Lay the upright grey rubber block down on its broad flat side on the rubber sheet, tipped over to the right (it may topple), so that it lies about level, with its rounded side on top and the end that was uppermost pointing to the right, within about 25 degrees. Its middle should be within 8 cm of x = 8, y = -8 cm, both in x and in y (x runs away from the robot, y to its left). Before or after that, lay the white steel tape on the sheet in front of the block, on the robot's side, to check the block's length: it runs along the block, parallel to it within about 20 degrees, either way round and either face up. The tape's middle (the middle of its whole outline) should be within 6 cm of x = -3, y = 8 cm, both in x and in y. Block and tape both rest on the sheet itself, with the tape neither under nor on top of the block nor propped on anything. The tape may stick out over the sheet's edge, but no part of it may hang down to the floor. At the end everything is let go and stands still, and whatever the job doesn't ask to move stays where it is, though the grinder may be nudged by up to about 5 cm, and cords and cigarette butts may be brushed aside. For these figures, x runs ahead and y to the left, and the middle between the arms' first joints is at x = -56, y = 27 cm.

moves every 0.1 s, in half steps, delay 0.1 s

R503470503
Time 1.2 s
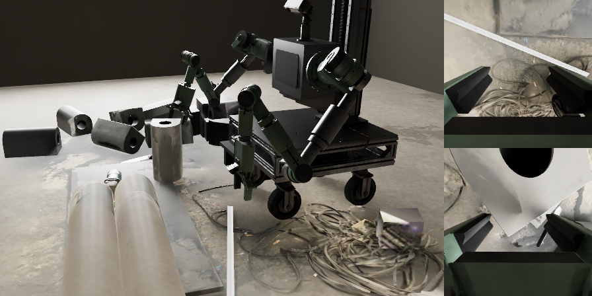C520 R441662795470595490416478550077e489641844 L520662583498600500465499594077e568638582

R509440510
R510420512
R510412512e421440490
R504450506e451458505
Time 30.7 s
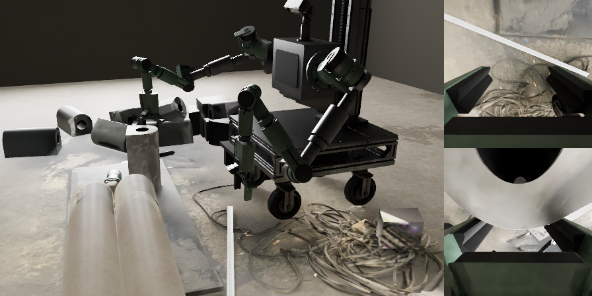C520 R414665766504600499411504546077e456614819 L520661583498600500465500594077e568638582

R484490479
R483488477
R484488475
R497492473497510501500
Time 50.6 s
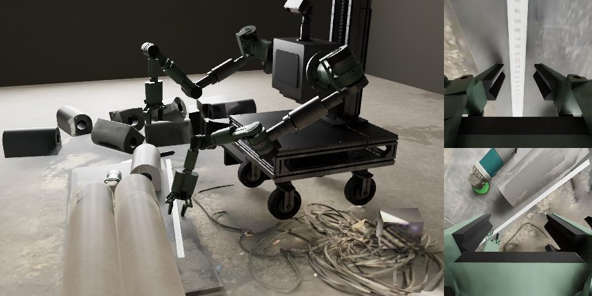C520 R423647742498600497548504587078e467615780 L452726672473596496405473483045e533619631

L510436489500500500531
L523426479500500500531
L531420473499500502522
L536416466499500502506e517512432
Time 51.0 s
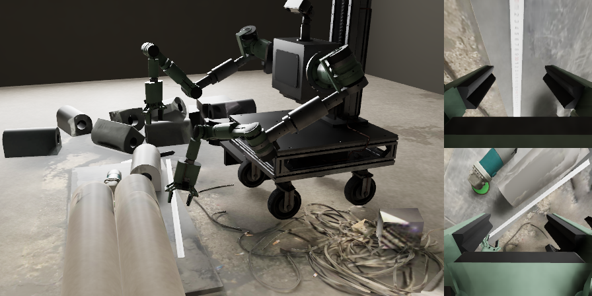C520 R423647742498600497548504587078e467615780 L456713670473596496405473482073e532617619

L539418465e524520447
L538420472
L534434472
L529444479e517516483
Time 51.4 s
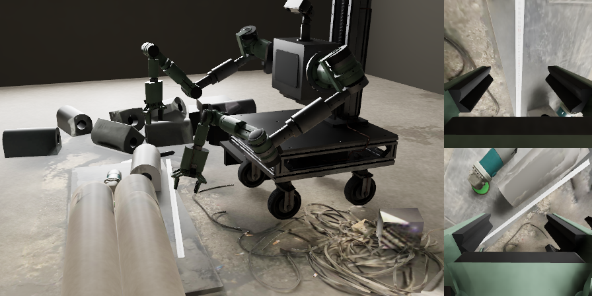C520 R423647742498600497548504587078e467615780 L464695663472596496406472483076e535618607

L515472488e515520499
L504496500
hold
hold
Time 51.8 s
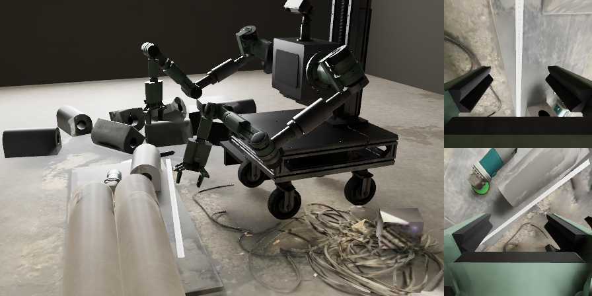C520 R423647742498600497548504587078e467615780 L466689661472596496406472483076e536619604

hold
hold
hold
hold
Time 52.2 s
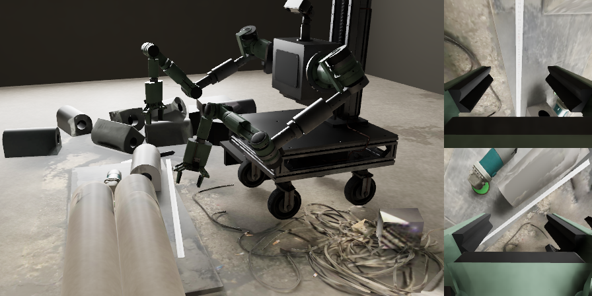C520 R423647742498600497548504587078e467615780 L466689661472596496406472483076e536619604

hold
hold
hold
hold
